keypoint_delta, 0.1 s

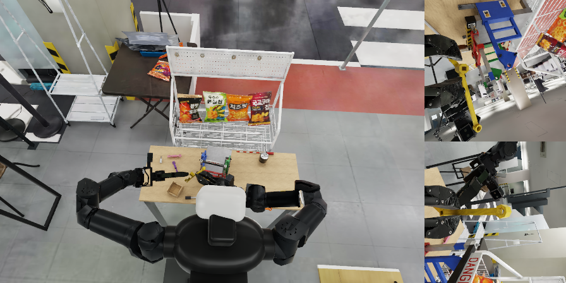R -48 1170 505, -84 11 54, 55 12 83, 10. L -111 1202 519, 97 19 17, 24 -91 -34, 34. Camera 1408, 2 85 52, 100 -3 0

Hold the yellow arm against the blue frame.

R500500500505501508494499492 L475490495501502497496507506
